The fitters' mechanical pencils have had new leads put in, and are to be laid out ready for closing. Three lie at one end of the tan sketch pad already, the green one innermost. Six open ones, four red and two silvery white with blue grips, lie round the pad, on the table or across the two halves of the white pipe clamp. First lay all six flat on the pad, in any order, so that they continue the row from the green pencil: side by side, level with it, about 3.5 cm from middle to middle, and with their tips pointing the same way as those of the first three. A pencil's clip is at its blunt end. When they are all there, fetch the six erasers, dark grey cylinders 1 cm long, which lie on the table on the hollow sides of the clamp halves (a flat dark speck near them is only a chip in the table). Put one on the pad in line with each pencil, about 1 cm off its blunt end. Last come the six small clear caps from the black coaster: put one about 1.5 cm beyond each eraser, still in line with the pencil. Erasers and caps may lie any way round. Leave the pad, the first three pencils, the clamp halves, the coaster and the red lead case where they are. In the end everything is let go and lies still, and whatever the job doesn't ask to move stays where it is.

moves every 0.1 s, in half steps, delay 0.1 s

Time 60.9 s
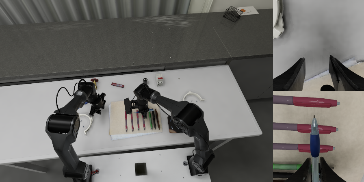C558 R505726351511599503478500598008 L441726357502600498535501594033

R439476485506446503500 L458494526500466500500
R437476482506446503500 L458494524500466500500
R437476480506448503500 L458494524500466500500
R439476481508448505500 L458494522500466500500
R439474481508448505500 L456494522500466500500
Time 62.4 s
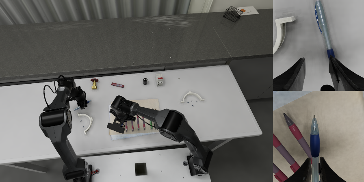C558 R477726341502599515405497532008 L416726368503600501467500594033

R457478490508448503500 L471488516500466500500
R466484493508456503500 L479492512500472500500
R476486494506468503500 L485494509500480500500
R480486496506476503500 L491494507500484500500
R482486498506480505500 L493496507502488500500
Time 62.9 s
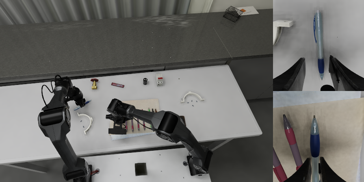C558 R473729340501599516400500504008 L412727369503600501450500586033

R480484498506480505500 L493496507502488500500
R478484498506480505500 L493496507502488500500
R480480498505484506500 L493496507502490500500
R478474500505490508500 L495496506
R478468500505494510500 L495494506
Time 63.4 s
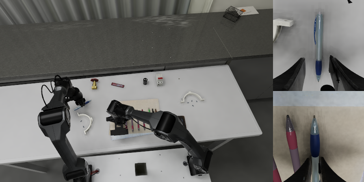C558 R473733339502599515400503494008 L411727370503600501444501583033

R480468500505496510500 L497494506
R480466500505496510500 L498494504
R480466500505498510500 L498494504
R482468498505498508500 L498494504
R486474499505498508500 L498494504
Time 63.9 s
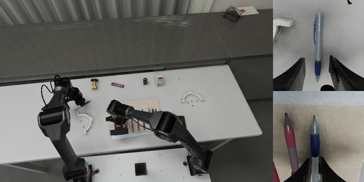C558 R472732340500599516400502493008 L411727370503600501443501582033

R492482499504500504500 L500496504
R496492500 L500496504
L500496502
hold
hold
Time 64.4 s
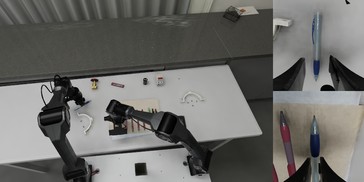C558 R470729339497598517400499492008 L411727370503600502443500582033

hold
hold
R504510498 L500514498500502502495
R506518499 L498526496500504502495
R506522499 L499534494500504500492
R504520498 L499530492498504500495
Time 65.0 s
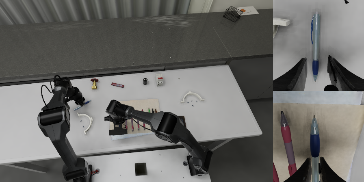C558 R471730339498598517400499492008 L411728370502600503443499582026

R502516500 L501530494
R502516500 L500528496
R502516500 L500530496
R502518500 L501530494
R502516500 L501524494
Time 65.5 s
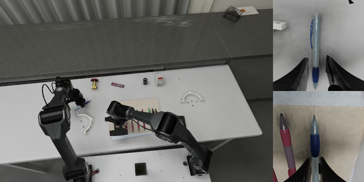C558 R471731339498598518400499492008 L410732370502600503443499582024

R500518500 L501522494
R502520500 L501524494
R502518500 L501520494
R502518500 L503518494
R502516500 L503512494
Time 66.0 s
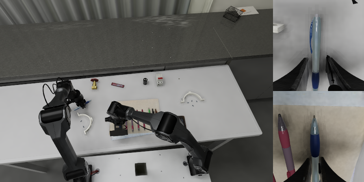C558 R471732339497598518400499492008 L410734370502600503443499582024

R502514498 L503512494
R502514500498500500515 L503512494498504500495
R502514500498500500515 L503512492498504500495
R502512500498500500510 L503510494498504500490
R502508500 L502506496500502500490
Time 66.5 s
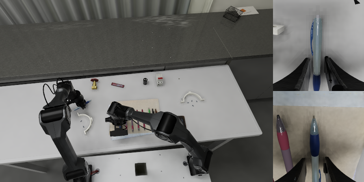C558 R471733339497598518400499492022 L410735370502600502444500583016

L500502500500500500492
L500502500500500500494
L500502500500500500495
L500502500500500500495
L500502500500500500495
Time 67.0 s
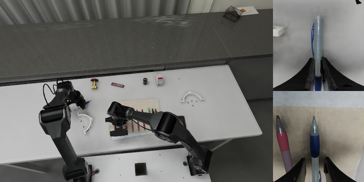C558 R471733339497598517400499492022 L410735370503600502445500583008

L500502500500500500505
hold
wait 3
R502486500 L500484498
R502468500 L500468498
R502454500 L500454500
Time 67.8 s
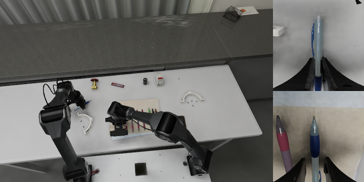C558 R471733339497598517400499492022 L410735370503600502445500583008

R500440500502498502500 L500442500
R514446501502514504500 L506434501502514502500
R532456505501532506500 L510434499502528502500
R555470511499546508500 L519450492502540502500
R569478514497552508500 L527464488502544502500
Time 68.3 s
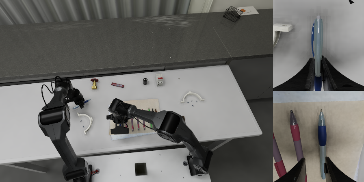C558 R475728340499599517400499501022 L411729369503600500450501587008

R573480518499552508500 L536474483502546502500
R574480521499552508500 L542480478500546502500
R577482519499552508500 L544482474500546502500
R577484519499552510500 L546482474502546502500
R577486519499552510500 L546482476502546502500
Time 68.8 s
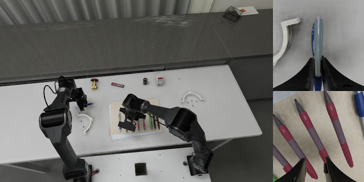C558 R493726344503599515407497536022 L419727364503600499479502598008

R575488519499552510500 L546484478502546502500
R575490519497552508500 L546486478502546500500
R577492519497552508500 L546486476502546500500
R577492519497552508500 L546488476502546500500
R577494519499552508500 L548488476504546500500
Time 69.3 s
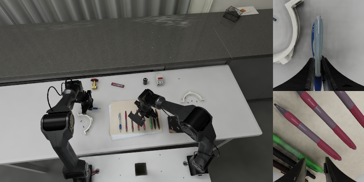C558 R513725348505599511428495569022 L429726358503600498513502599008

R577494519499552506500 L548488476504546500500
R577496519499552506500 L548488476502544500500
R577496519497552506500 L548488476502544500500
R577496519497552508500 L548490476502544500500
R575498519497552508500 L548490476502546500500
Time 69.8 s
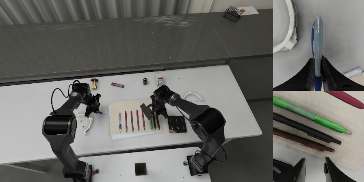C558 R531724352506599509457495590022 L438725353502600497542501591008

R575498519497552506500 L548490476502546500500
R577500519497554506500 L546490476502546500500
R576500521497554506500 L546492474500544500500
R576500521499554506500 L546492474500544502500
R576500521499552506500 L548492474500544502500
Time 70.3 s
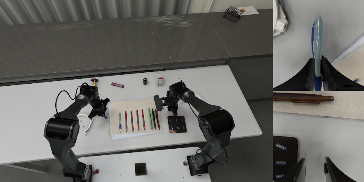C558 R547724356506600506489495599022 L447725348502600497566501575008

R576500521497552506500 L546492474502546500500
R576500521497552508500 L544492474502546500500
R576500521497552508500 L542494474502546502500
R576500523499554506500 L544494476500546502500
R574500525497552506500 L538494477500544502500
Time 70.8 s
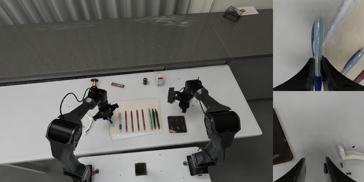C558 R565724359504600504524495597022 L456725342501600497585501552008

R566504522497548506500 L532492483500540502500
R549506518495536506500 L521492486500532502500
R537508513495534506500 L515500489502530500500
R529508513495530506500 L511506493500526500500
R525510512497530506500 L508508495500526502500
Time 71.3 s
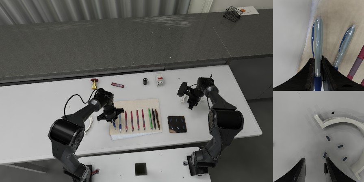C558 R579724362503600503552496585022 L462725339501600497596500530008

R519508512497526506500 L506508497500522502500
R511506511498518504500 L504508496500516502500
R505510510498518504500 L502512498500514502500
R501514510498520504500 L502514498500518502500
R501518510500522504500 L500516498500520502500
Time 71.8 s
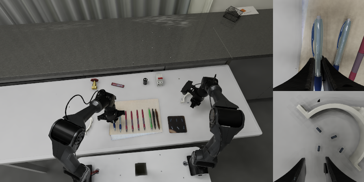C558 R582725363503600501562497578022 L463726338501600498598500520008

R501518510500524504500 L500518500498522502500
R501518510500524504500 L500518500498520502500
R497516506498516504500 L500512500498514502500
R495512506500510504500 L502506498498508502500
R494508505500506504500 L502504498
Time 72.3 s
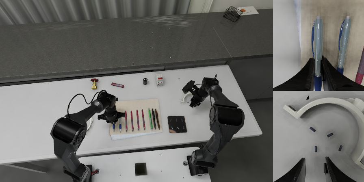C558 R584728363502600500571498570022 L463729339500600498600500509008

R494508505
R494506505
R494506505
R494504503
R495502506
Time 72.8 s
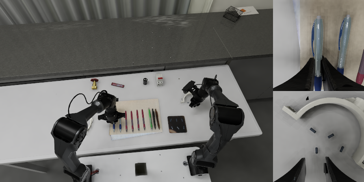C558 R583729363501600500573500569022 L463730338500600497600500508008

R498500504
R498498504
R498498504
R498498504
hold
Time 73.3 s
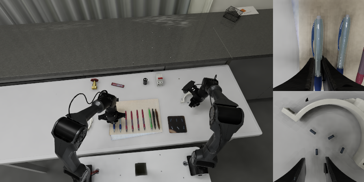C558 R583729363500600500573500568022 L463730338500600497600500508008

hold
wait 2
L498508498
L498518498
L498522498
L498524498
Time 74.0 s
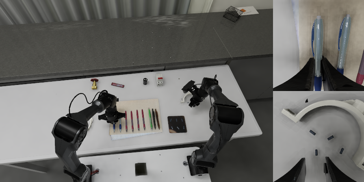C558 R583729363500600500573500568022 L463730338500600496600501508008

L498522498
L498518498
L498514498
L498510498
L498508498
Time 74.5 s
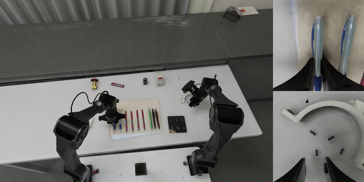C558 R583729363500600500573500568022 L463733338500600496600501508008

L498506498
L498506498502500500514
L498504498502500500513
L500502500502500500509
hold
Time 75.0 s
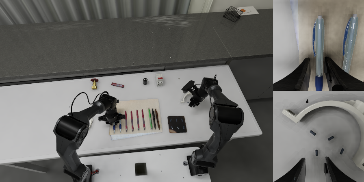C558 R583729363500600500573500568022 L462734338499600496600501507020

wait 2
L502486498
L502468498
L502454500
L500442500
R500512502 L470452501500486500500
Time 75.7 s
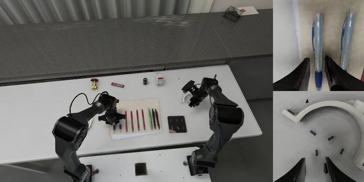C558 R583729363500600500573500568022 L463731337499600497600501506021

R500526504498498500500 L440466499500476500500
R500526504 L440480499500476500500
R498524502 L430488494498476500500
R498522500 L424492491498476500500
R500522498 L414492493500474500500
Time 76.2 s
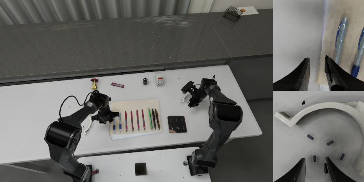C558 R583732365500600500573500568022 L453727337499600497598501518021

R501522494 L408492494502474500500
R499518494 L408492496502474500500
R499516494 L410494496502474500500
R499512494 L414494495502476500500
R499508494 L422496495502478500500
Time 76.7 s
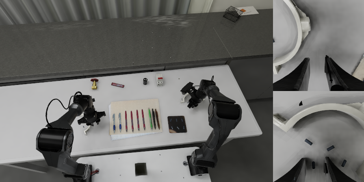C558 R583735365501600500573500568022 L435726335499600497593502536021

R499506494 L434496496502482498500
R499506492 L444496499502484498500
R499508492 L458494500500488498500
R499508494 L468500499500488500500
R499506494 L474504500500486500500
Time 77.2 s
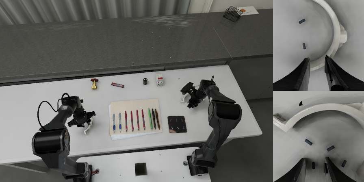C558 R583735365501600500573500568022 L424726335500600498589501546021

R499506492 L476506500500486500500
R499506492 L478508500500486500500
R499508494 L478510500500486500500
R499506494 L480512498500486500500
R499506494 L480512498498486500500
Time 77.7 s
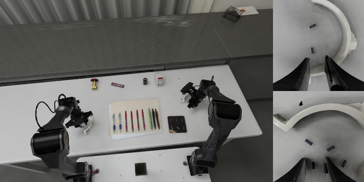C558 R583735365501600500573499569022 L420727335499600500585501552021

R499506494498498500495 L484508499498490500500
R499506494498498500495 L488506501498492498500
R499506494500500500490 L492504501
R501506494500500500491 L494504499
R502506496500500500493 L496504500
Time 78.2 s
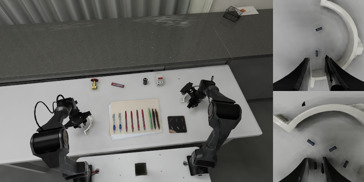C558 R582735364500600500572500569013 L418728335499600500584501555021

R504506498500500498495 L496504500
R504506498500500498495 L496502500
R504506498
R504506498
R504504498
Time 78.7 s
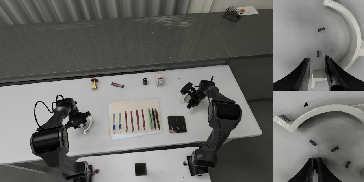C558 R582735364500600500573500569002 L418728334500600499582500557021

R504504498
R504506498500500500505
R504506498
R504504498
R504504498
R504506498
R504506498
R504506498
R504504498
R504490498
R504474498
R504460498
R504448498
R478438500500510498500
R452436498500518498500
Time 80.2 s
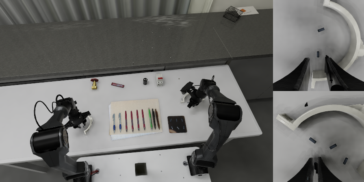C558 R582732364500600500573500569002 L418728334500600499582500557021

R454450498498518500500
R442464497498518500500
R432474498500516500500
R416478497500520500500
R438480497500514500500
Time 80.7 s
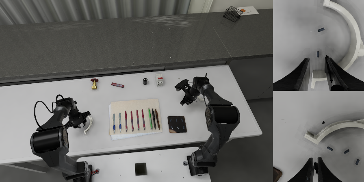C558 R570727364500600499580500560002 L418728334500600499582500557021

R440482495500514500500
R434482496500516500500
R418482497500520500500
R438482497500514500500
R440484499500514498500
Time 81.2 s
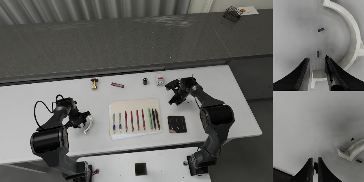C558 R554727364500600499587500550002 L418728334500600499582500557021

R434486498500516498500
R420486499500520498500
R440486499500514500500
R440484499500514500500
R434482500500516500500
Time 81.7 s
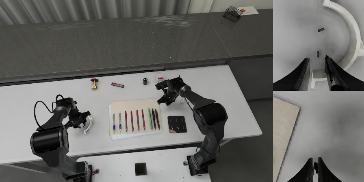C558 R542727363500600499591500542002 L418728334500600499582500557021

R420482499500520500500
R440482499500514498500
R440482499502514498500
R434480500502516498500
R420478501502518498500
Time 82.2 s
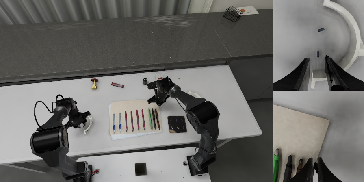C558 R528727363500600498595500532002 L418728334500600499582500557021

R442478499502514500500
R446478499502514500500
R448476501502514500500
R444476501502514500500
R448476499504512498500
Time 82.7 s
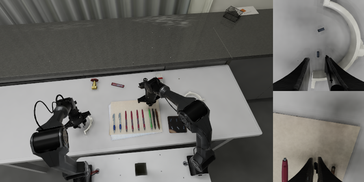C558 R513727363500600498598500521002 L418728334500600499582500557021

R460476499504510498500
R472480502504510500500
R482484502504510500500
R486486505504510500500
R486486505504508500500
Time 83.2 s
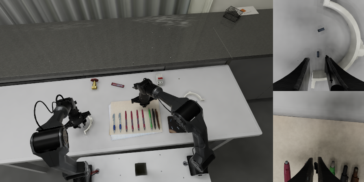C558 R507729362501600497599499514002 L418728334500600499582500557021

R486484505504508500500
R486484505506508501500
R486482505506508501500
R489478507506504501500
R493474509508502503500
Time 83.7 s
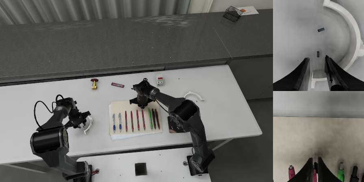C558 R504731361502600496600499508002 L418728334500600499582500557021

R495472510508500503500
R497472510508500503500
R497472508506498501500
R499472508506498501500
R499472506
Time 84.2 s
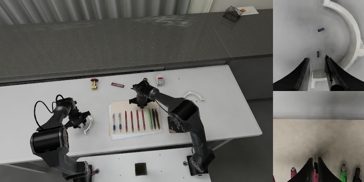C558 R504731362501600498600499508002 L418728334500600499582500557021

R500478504
R500484502
R500492500
hold
hold
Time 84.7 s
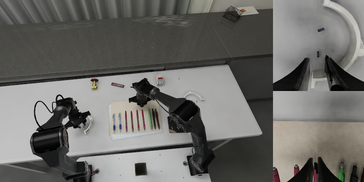C558 R504728362501600500600499509002 L418728334500600499582500557021

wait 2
R500514500
R500530502
R502536500
R502540500
R502536500
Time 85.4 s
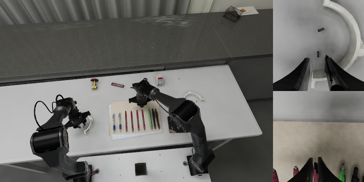C558 R504730362500600500600500509002 L418728334500600499582500557021

R500530500
R502524500
R502520500
R502518498
R502518498
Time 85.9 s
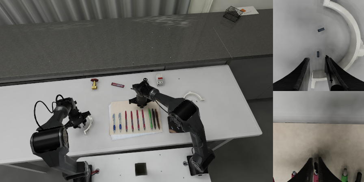C558 R504732362500600500600500509002 L418728334500600499582500557021

R502518498498500500514
R502516498498500500509
R502514500498500500505
R502508500
R502504500
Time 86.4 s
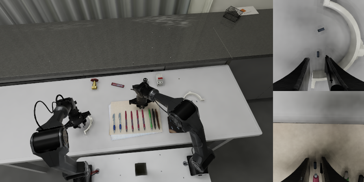C558 R504734362501600500600499509012 L418728334500600499582500557021

hold
R500490500
R500478500
R500468500
R500456500
R518452502500518500508
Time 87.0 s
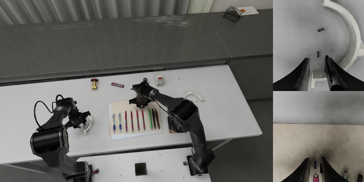C558 R504733362501600500600499509012 L418728334500600499582500557021

R534450503500534502508
R558462505500548502500
R576474505500552500500
R588484504498552500500
R590488504500552500500
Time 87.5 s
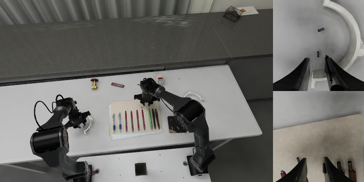C558 R515727363501600498598499481019 L418728334500600499582500557021

R562488505502536500500
R562490507502536500500
R568490508502538500500
R556492507502532500500
R562492507502536500500
